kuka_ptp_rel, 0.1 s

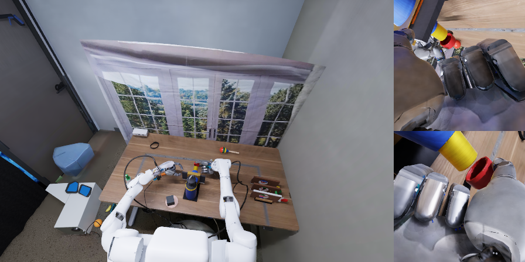R joints -18 1 -6 -70 14 -78 5, 655 -33 105, 17 95 -26, -8 27 96, 40, tips -48 -144 227, -46 -199 228, -17 -148 123, 4 -150 118, 19 -160 112. L joints 41 40 24 -77 6 -33 -20, 553 86 148, -11 -76 -64, 99 -14 -1, 34, tips -70 138 224, -70 182 225, -34 144 124, -13 145 122, 3 152 113. Camera -98 -29 1280, 69 1 -72, 5 -100 4

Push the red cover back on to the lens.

R: PTP_REL {A1 -0.49, A2 -0.58, A3 -0.45, A4 -0.96, A5 2.83, A6 -0.34, A7 -2.09}
R: GRIP(0.0)
L: GRIP(36.3)
